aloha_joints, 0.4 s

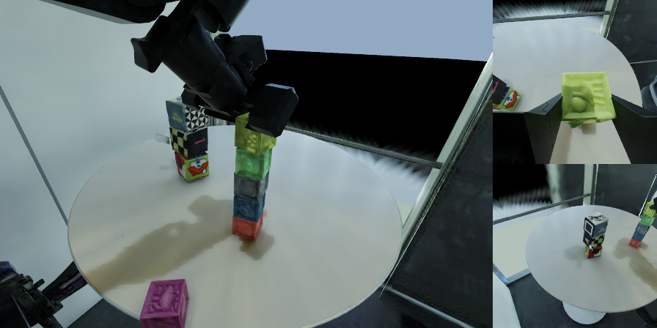R joints -19 119 116 -41 -8 -7, 544 -161 259, 73 -10 -68, -14 -99 0, 45. Camera 229 -350 388, 73 47 -49, 55 -83 3
[-0.329, 2.070, 2.022, -0.708, -0.141, -0.131, 0.52]

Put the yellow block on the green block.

[-0.328, 2.066, 2.012, -0.699, -0.140, -0.132, 1.00]
